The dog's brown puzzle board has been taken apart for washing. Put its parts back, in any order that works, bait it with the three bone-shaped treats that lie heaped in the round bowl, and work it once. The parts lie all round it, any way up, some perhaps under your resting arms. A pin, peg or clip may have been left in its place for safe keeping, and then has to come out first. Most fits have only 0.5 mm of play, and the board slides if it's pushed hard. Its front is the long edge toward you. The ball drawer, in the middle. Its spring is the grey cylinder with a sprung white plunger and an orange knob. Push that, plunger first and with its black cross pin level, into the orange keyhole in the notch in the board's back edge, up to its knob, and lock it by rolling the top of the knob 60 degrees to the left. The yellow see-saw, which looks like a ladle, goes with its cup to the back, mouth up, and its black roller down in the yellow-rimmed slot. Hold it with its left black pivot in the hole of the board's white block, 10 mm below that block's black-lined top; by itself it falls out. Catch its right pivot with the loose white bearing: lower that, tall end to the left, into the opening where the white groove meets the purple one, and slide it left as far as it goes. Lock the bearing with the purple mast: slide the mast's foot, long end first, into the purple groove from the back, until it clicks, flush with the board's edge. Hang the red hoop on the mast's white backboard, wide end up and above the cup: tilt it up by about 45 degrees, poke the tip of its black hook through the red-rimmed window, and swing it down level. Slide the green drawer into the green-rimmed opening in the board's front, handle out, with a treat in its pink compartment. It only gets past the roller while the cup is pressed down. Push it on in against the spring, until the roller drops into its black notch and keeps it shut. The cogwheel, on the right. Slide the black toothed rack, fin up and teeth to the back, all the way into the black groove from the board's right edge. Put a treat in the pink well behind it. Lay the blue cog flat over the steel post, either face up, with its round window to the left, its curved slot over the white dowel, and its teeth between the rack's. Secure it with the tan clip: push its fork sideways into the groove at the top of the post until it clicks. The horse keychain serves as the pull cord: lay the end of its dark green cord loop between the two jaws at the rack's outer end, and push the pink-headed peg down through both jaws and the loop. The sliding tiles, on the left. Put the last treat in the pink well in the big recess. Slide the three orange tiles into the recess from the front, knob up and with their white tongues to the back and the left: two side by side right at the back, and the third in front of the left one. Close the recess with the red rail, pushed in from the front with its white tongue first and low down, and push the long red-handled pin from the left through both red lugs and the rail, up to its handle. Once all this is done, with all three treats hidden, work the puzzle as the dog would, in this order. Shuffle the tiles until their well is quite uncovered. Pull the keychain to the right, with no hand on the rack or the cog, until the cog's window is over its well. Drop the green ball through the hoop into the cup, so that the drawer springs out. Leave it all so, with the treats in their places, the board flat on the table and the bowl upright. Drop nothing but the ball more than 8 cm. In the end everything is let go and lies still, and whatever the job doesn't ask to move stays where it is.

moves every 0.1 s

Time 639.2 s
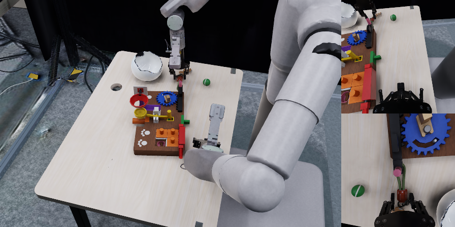C547 R511741532507599486401509510036e564624557 L532736442507561579598510484000e540637338

R499507499
R500508498
R500506498
R501505498
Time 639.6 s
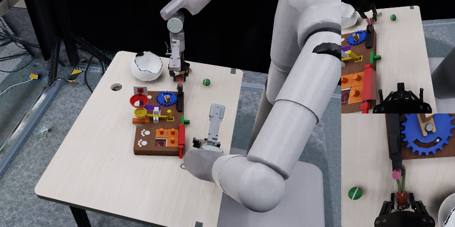C547 R511743531507599486401509510036e564625556 L532736442507561579598510484000e540637338

R500503499
R500504499
R500505499
R500504499
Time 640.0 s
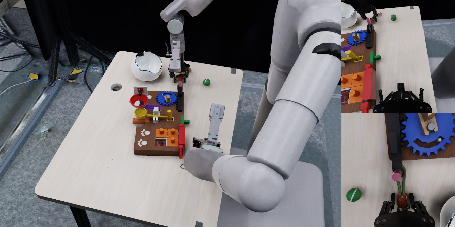C547 R511744531507599486401509510036e563626555 L532736442507561579598510484000e540637338

R500502499500500501465
R500501499500500501465
R501500500500500500476
R500500501500500500480
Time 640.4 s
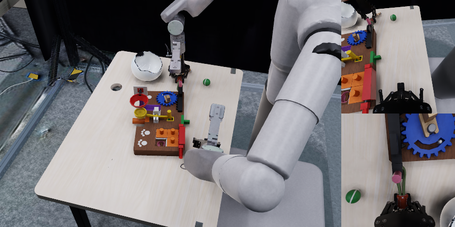C547 R511745531507599486401508509021e563626555 L532736442507561579598510484000e540637338

R500500501500500500480
R500500501500500500480
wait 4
R500499503
R500498505
R500499507
R499499508
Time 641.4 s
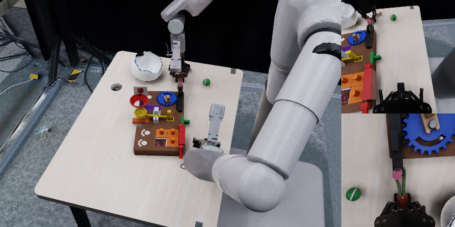C547 R511745532507599486401508509021e564626556 L532736442507561579598510484000e540637338

R499499511
R499499514
R500499515
R500499515
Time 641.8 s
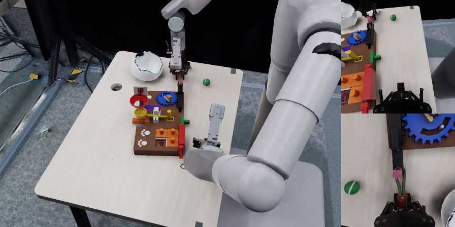C547 R512745537507599486401508509021e565626556 L532736442507561579598510484000e540637338

R499499515
R499499516
R499499516
R500500515
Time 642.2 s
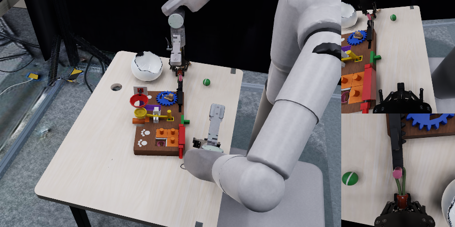C547 R512745542507599486401508509021e565626557 L532736442507561579598510484000e540637338

R500500510
R500500508
R500500508
R500500509
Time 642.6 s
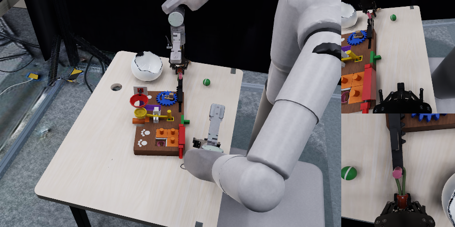C547 R512745545507599486401508509021e565626557 L532736442507561579598510484000e540637338

R500500507
R500500507
R500500507
R500500507
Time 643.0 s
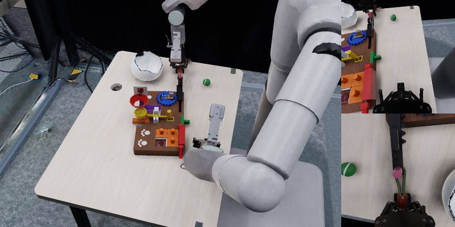C547 R512745547507599486401508509021e566626557 L532736442507561579598510484000e540637338

R500501507
R500501505
R500500503
hold
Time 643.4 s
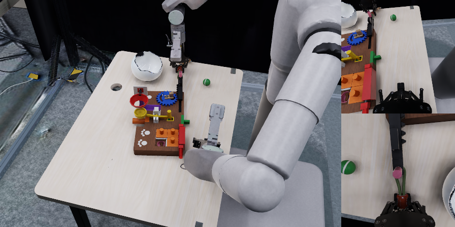C547 R512745548507599485401508509021e566626557 L532736442507561579598510484000e540637338

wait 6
R500500501500500500514
R500500501500500500514
R500500501500500500512
hold
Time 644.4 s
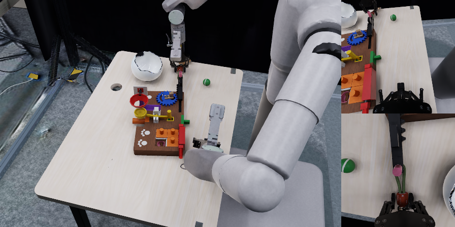C547 R512745549507599486401508509034e566626557 L532736442507561579598510484000e540637338

R499500498
R499500498
R499500497
R500500496
R499500496
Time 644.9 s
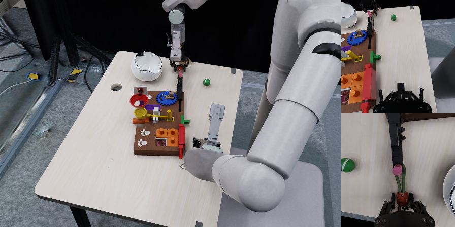C547 R512745549507599486401508509034e566626557 L532736442507561579598510484000e540637338

R499500497
R499500497
R499500497
R499500497
R499500497
R499500496
R500500496
R500500497
R500500498
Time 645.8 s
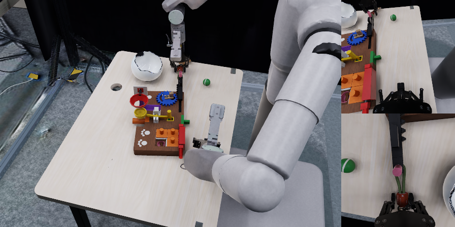C547 R512745549507599486401508509034e566625558 L532736442507561579598510484000e540636338

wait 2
R499485500 L493491490498493499500
R498470502 L485482479496486497500
R506467496502493501505 L481477473495483496500
R516472488503486502505 L480476474495483497500
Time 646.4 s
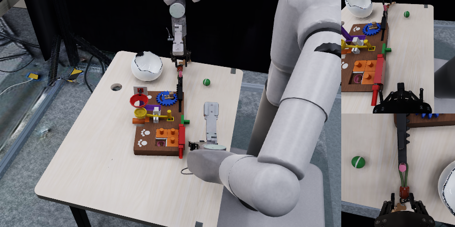C547 R513737549508599488401508506035e568620561 L527731436497565576600505500000e543630333

R525481478503483501508 L481477474495483497500
R526486478503482501506 L482478474495483497500
R516493485502489501500 L489487484497490498500
R516496486502489501505e509499505 L489488485497490498500
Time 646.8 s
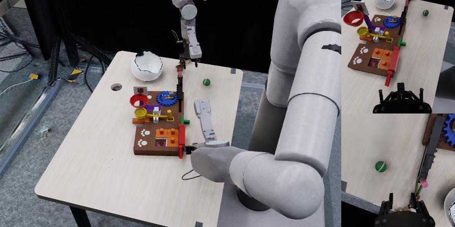C547 R523732540508599494402507482043e573614565 L520723426483570569597501522000e549620327

R522498483503485501500e509500505 L485486479495485497500
R530502473502482500500 L480483474495482497500
R531505474503481500500 L481484474495483497500
R529506475503481500500 L481486473495483497500
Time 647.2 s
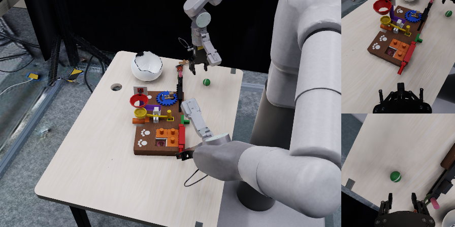C547 R533733532508600501409508459046e575614566 L512717416472576558589498546000e554613324

R528507475503482500500 L481487474495483497500
R517505483502489500500 L489492485497490498500
R508502492500496500500e501505500 L488493485497491498500
Re503504501 L485494478495486497500
